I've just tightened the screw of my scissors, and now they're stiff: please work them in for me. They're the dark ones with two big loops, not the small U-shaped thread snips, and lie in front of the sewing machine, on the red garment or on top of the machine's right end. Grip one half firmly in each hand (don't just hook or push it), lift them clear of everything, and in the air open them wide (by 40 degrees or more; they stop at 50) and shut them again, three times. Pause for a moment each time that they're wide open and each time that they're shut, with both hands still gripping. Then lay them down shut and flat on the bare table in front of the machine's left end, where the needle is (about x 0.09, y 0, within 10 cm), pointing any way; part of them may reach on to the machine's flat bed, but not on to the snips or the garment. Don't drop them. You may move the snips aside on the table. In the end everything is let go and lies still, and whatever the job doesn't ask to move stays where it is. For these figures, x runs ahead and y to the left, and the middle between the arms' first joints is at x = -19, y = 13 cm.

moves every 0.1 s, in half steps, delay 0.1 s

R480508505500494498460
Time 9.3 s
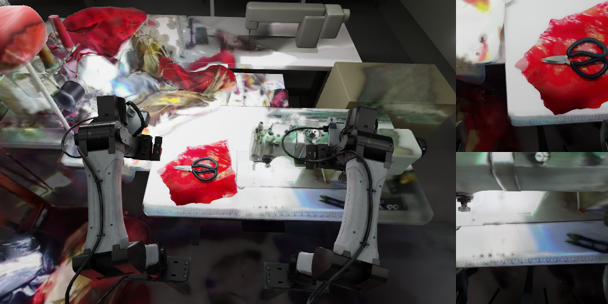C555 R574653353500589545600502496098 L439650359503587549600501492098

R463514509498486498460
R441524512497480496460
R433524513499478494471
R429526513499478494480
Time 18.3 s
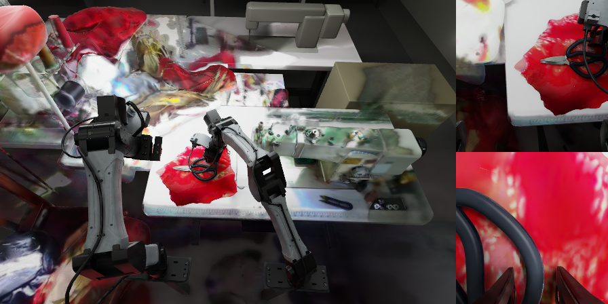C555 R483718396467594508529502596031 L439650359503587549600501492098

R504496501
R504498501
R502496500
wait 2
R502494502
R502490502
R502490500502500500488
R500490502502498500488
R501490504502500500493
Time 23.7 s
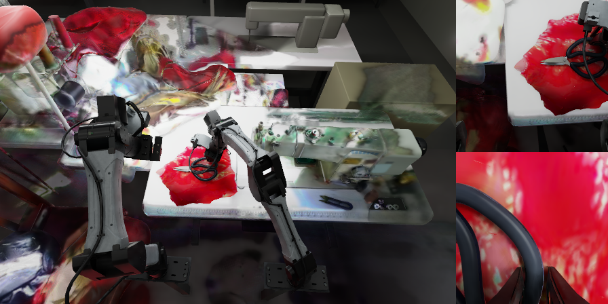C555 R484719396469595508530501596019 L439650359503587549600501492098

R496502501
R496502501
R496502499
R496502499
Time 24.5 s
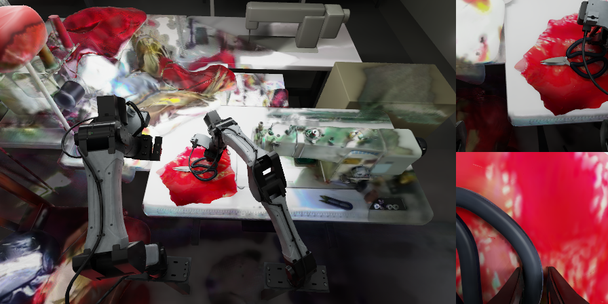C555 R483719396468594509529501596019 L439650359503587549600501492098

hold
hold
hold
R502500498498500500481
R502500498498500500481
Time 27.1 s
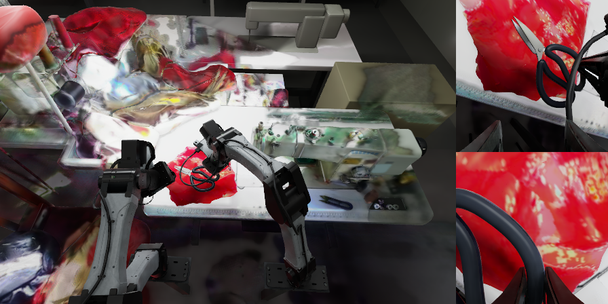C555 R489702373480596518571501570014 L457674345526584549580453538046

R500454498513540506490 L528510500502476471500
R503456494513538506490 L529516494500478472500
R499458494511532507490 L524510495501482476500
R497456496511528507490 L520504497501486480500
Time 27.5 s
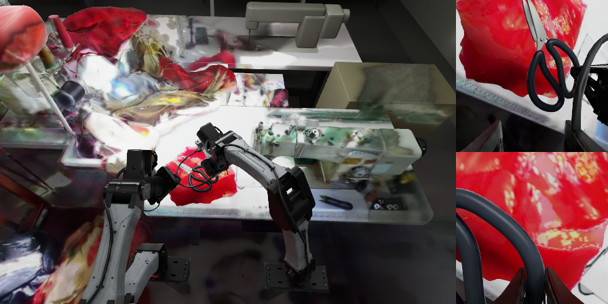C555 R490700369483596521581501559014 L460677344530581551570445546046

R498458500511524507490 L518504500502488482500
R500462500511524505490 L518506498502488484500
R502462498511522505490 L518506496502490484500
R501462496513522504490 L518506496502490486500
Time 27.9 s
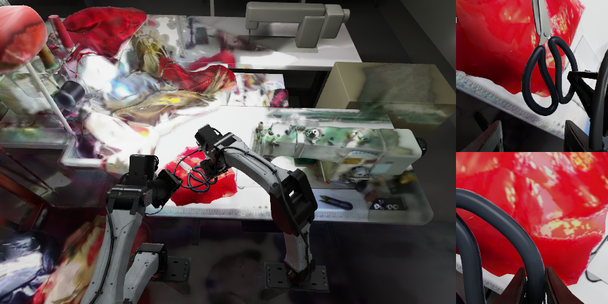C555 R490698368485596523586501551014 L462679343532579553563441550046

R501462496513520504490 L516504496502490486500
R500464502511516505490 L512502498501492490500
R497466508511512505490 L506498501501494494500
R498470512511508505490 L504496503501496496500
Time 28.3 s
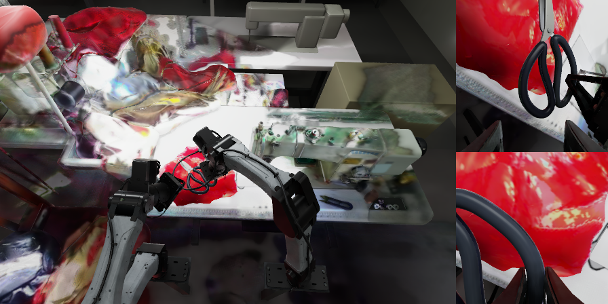C555 R490697365487596524589500546014 L464680342534577554558438552046

R496470515513506504490 L502496502
R494470515513506504490 L502496502
R494470515513506504490
R494470515511504507490
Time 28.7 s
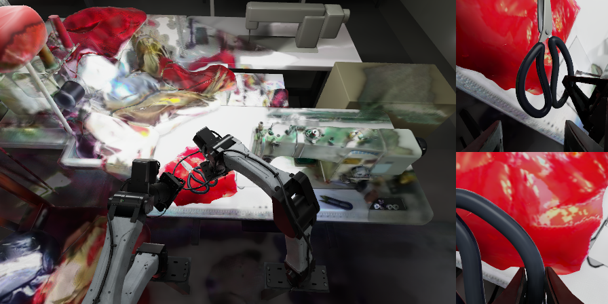C555 R491696365489596525590499544014 L464679343535576555557437552046

R492472513511502507490
R492478513509502505490
R493486511506500503490
R495496507
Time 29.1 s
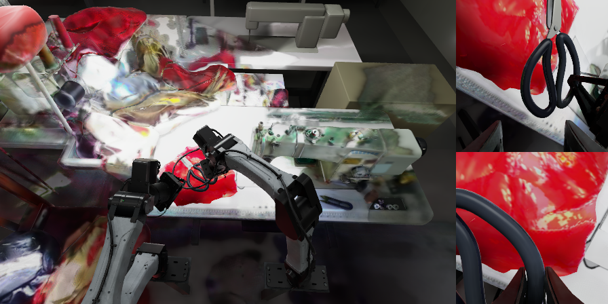C555 R490693367487595529590499543014 L464679343535576555557436552046

hold
hold
hold
R500504498
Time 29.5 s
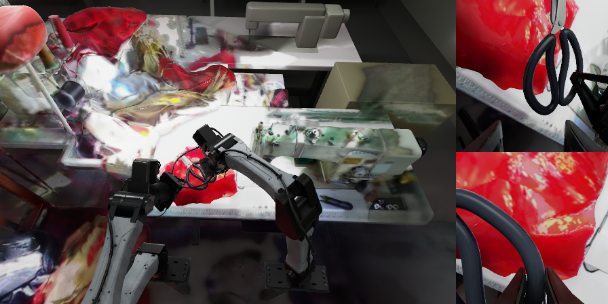C555 R490693367486594530590500543014 L464679343535576555557436552046

hold
R500504498
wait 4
L505514507
L510528515
L517544524500500498500
L518546532
L514532530
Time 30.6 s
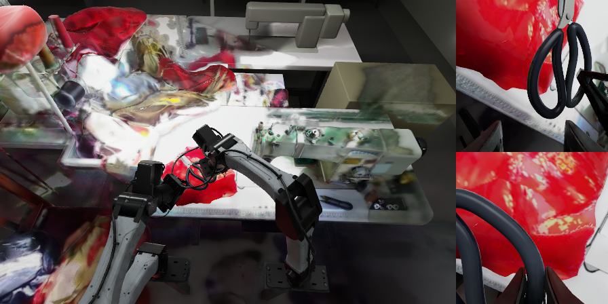C555 R490693367486594530590500543014 L467686344536577553557437552046

L512524533
L510518533506498497500
L510520531
L507516525
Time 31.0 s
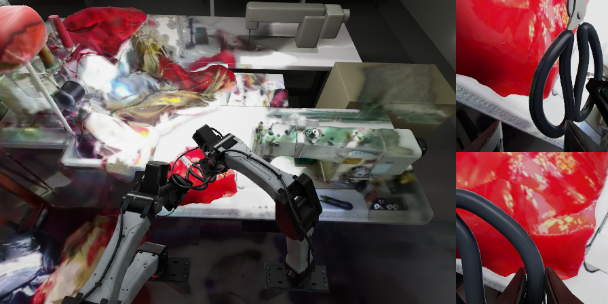C555 R490693367486594530590499543014 L469691347536576553557437552046

L509512521
L509508519
L506510517
L506510517
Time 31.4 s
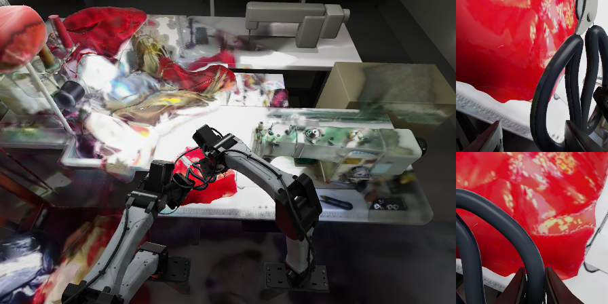C555 R490693367486594530590499543014 L470693350537576553557436552046

L504514518
L506512515
L502508512
L501504508
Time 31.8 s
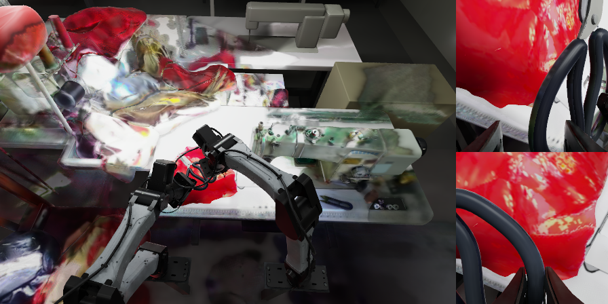C555 R490693367486594530590499543014 L471695351537576553557436552046

L499502506
L499502504
L498502502500498500460
L498502502500498500460
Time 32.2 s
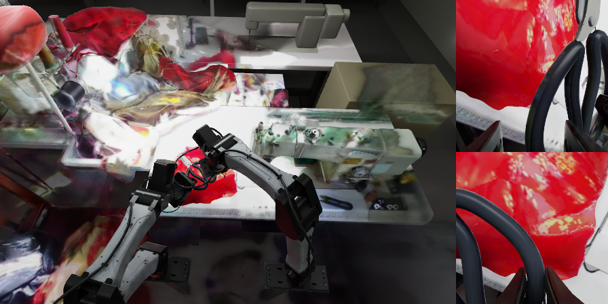C555 R490693367486594530590499543014 L471695352537576554556436552025

L498502502498498500476
L500504500498502502488
L502502500500504502488
L502502500500504502488
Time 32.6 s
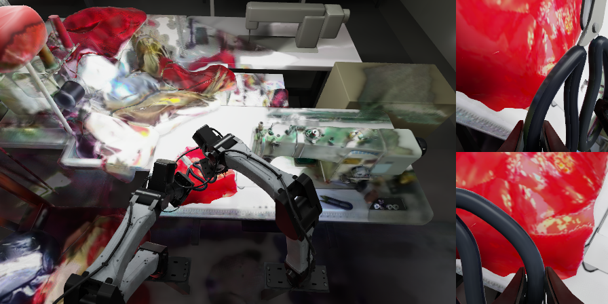C555 R490693367487594530590499543014 L471695352536576554554436554014

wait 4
R502500512500486500490 L490500499500516502490
R503500524500470500490 L480500499500528500490
R502498530500460500490 L475498497500538500490
R498496529500458500490 L478492499500538500490
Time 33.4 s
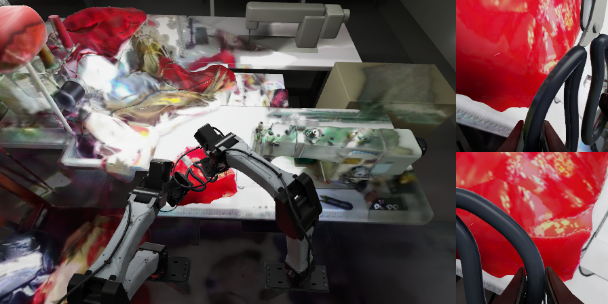C555 R491694370485595529586499551014 L469697352542576550560436547013

R499490526500462500490 L484486500502534500490
R496484517502470500490 L490488497502522498490
R496486515500474500490 L489488495500520498490
R496488513500474500490 L489490495500520498490
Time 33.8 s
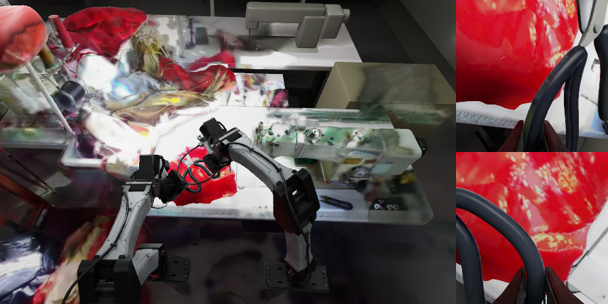C555 R491694373481595526578498562014 L466697353548576543567436538013

R494490517498474502490 L486490500500522500490
R494490517498472502490 L486490498500522500490
R493488511498478502490 L490488497500516500490
R495488505498484502490 L494488497500510500490
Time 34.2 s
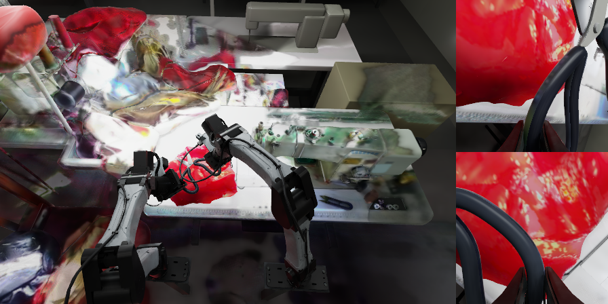C555 R491694376479595524571498571014 L464697353553576538571436531013

R496488499498492502490 L497488496
R496490499499494504490 L498488498
R494490499 L498488500
R494490501 L498488502
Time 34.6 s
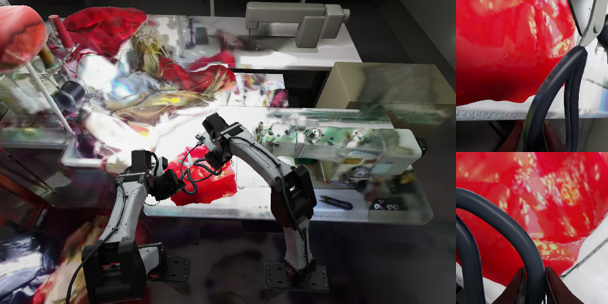C555 R491694376479595523568498573014 L463697352554576536571436529013

R494490501 L496490503
R494492501 L499492504
R494496499
R496498497
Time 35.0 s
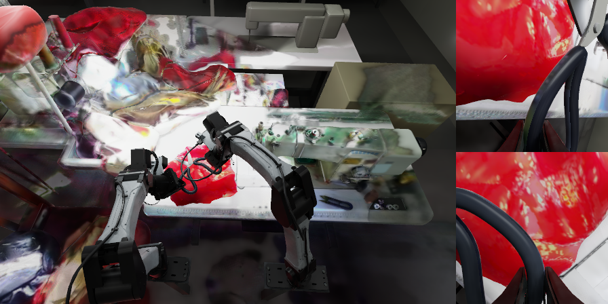C555 R491693376478595523568498573014 L463696353553576536572436528013

R496500499
R496500499
R496500499
R496498499
R496498499
R496498499
R496498499
R496498499
R496498499
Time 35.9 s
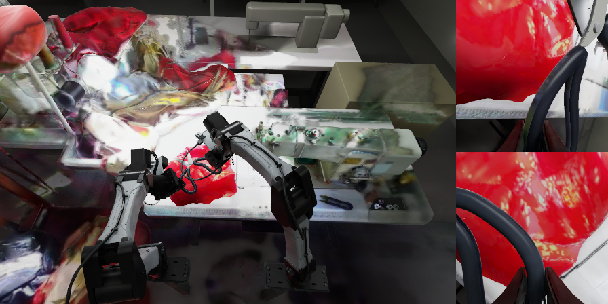C555 R491693376477595523568499574014 L463696353553576536571436529013

R496498499
R498498486500516500490 L510498499500484500490
R499498474500532502490 L522498497500468498490
R501500464500542500490 L528500496502458498490
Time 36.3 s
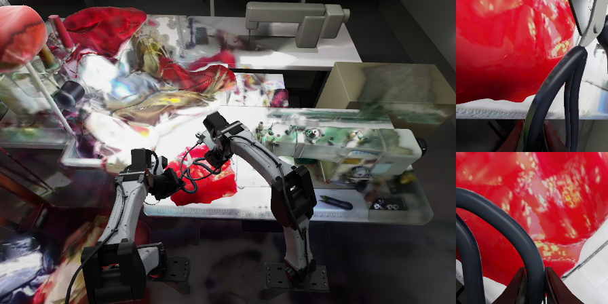C555 R490693376477595522571501570014 L464695353550577539570437535013

R505498463504544497490 L530502498504462497490
R505492473508542497490 L527498507506468497490
R506490487510530497490 L520498514508480497490
R507490489510526497490 L518500512508484497490
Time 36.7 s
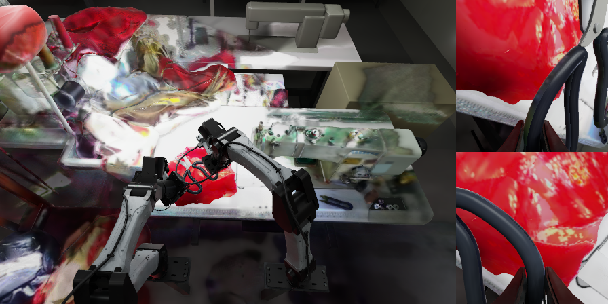C555 R490694370481595523583503556014 L467696351541578547561438550013

R507492489510526497490 L520500512508484497490
R506490485510528497490 L523498509508482497490
R508488485512528496490 L523496509508480499490
R509488489511524494490 L519496510508486499490
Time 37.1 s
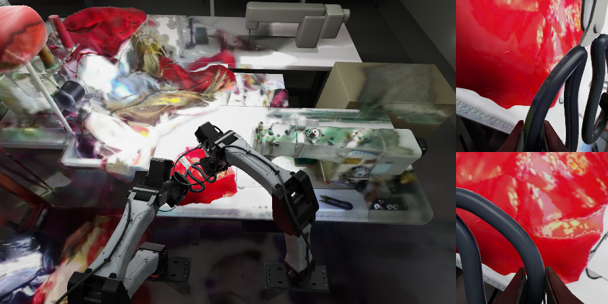C555 R489694368484596524588503547014 L469696351535579551555439557013

R509488495511518494490 L515498508508494499490
R510490499511510494490 L511500507508500497490
R512490502511506494490 L511500505508504497490
R514490502511504492490 L511500505508506497490
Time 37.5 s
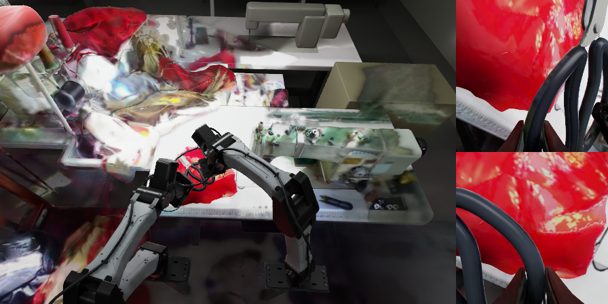C555 R489694367485595526591503542014 L470696352532578553553439559013

R514490502511504492490 L511498505508506499490
R514490502511504494490 L508498503506506499490
R512492500509502495490 L508498503506506499490
R508492501507502495490 L504498501504504499490
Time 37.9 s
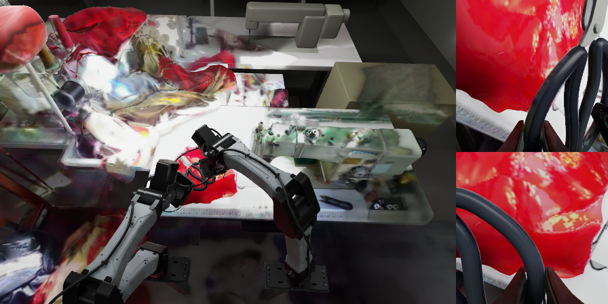C555 R490694367486595528592501540014 L471696352534577555553436556013

R504496503505500495490
hold
hold
L500504498
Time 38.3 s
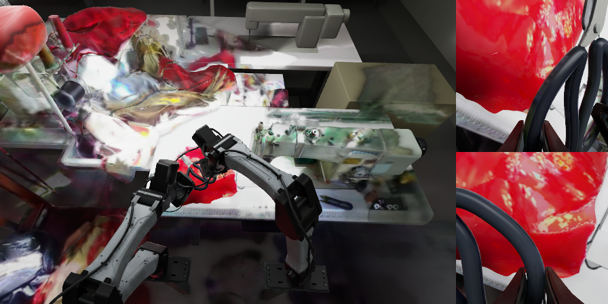C555 R490693367487595530592500540014 L471695353534576556553435555013

L500504498
L500504498
L500504498
L500504498
L500504498
L500504498
L500502498
R504502512500484500490 L487504496498516502490
R505502524500468500490 L477502495498532502490
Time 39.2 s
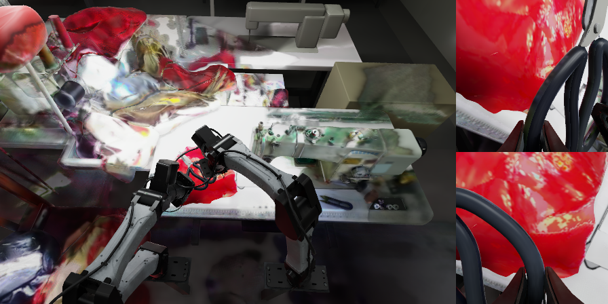C555 R490693367488594531592499540014 L471695353535575555553435555013

R507502535500454498490 L471502494498546502490
R507502539498448498490 L471496494498552502490
R501504542496444499490 L469496496498552502490
R497504541494442499490 L469494494498552502490
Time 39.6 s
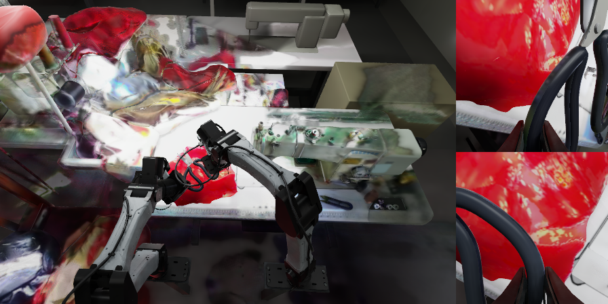C555 R491692373482594530581497558014 L466695354548575546565435539013

R497504523494454499490 L479496491496536503490
R497504506492468501490 L490498483494520503490
R499504496492482501490 L498498482494508501490
R497504494492488503490 L496496486494502501490
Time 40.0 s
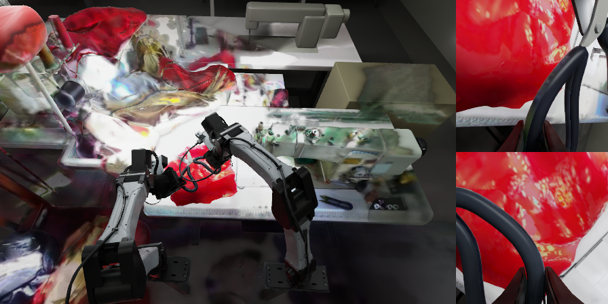C555 R491692376479594526571496570014 L464696354554575538570435529013

R496502497493492505490 L495494493
R494502499493494505490 L495494495
R494502499493496505490 L497494496
R494504499495498505490 L496496499
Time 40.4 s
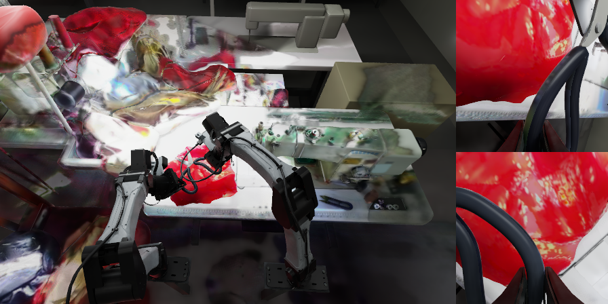C555 R492692376479595525568496573014 L464696353554576537571435529013

R496506499495500505490
R496504499
R496502499
L501498504
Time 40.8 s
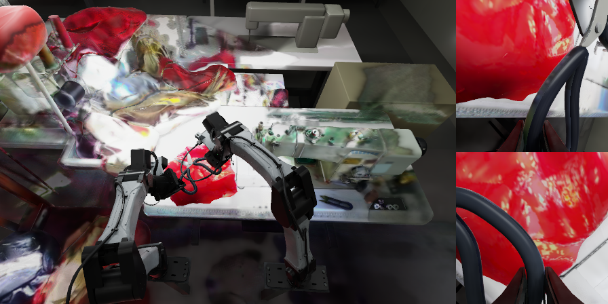C555 R491693376478595523567498574014 L463696352553577536571436530013

R498500488498518502490 L510498503502482500490
R501500476498534502490 L522498501502468500490
R499500464500546502490 L530500500502454500490
R503498457502554502490 L536500501504450497490
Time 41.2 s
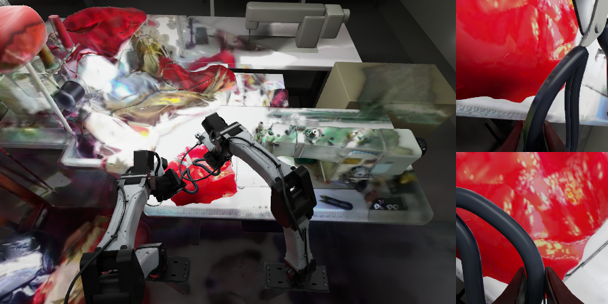C555 R491695373479595521574501567014 L465696351547579540568439541013

R501488464508558499490 L538494511507450495490
R498484468512560498490 L537492519509448495490
R498484482514544498490 L525494521509464495490
R501486494514530498490 L516496518509480495490
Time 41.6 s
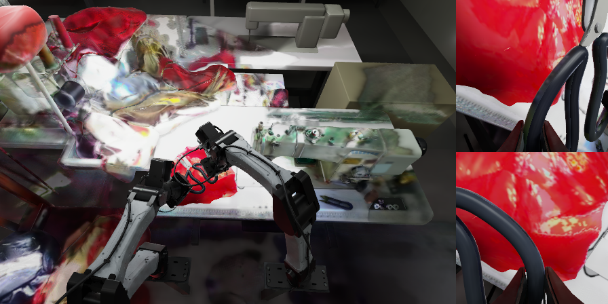C555 R490695367485596524589502546014 L470696351534579550556440556013

R504486503514516498490 L510496515509492495490
R509486507514508496490 L510496513509498495490
R511486507514506496490 L511496511509500495490
R511486507513506494490 L511496509509500495490
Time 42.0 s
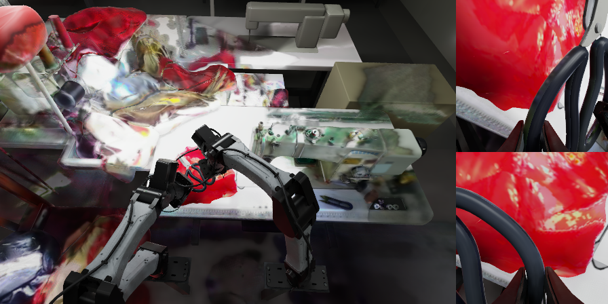C555 R489695366486596526591502542014 L470696351533579552555439557013

R511486505512504496490 L509496507507500495490
R507486507510502497490 L505494507505500495490
R505492505506500497490 L503496504
R504498501
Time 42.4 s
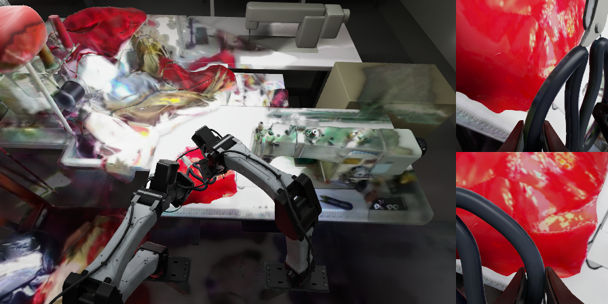C555 R490693367487594531592499540014 L471695353534576555554436555013

L502502498
L501502496
L501502496
L502502498
R504500512500484498490 L489502495498516500490
R507500525500468498490 L479502495498532500490
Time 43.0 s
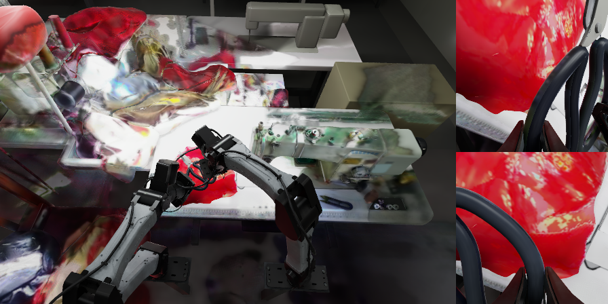C555 R490693367488594531591499541014 L471695353535576555554436555013

R507500535500454498490 L471502496498546502490
R505502542498448498490 L469500498501552504490
R499506540494446499490 L467494498503556508490
R497516537492444497490 L465500496501558510490
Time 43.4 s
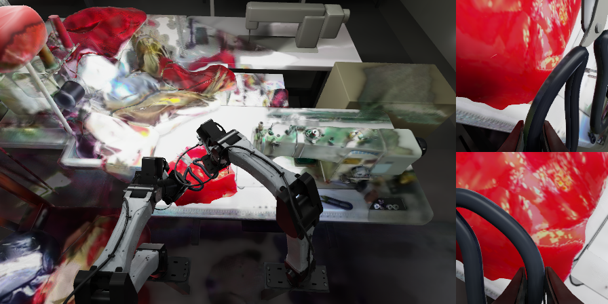C555 R491690374481593531581497559014 L467695354549573547561432541013

R499522520490458497490 L476506489499544510490
R501522504490470497490 L487508481497528510490
R501520492490482497490 L495506478495516509490
R499518492490488497490 L494504485495510509490
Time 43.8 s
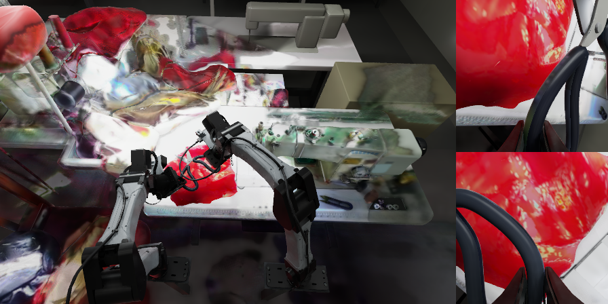C555 R491691377477593528572497570014 L464695354555573540567433531013

R497518494492492497490 L492502489495506511490
R497518496492492499490 L493502493497506510490
R496518499492494499490 L493504495497504508490
R498518498494496499490 L494504497499504508490
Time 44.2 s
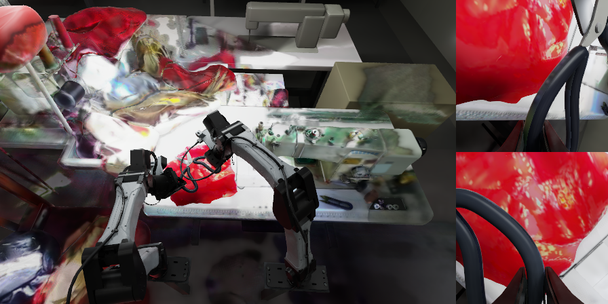C555 R491691377477594525569498573014 L464695353555575537569434531013

R497512496 L496502499501502506490
R500506498
hold
hold
